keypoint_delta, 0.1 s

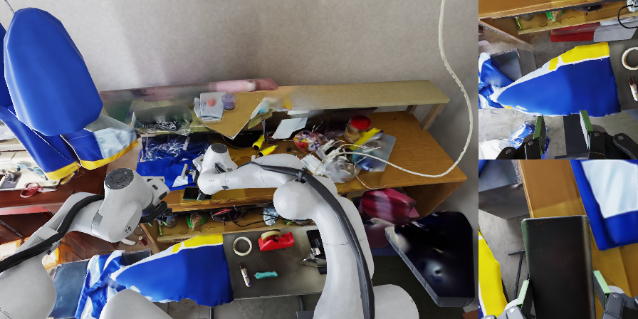R -211 1038 704, -35 94 0, 0 0 100, 77. L -307 822 432, -1 99 17, 100 -1 7, 48. Camera 1079, -1 75 67, 100 1 0

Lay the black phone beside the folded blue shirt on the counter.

R464501502507502535498501455 L500500500505500500496500500
